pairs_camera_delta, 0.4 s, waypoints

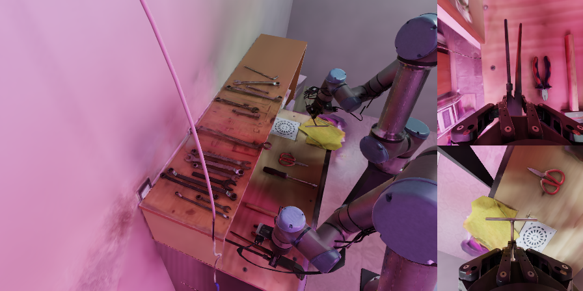R 508 -159 1430, -1 46 89, -100 3 -3, 6. L 212 419 1002, 0 68 74, 47 -65 60, 38. Camera 1092, 0 -67 -74

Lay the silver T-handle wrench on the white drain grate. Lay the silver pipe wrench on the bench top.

R: position x=-84 y=+39 z=+93 rotation rx=+0.0 ry=+4.0 rz=+4.3 grip=-6 | L: position x=-10 y=+31 z=+37 rotation rx=-0.1 ry=-3.0 rz=-3.3 grip=-32
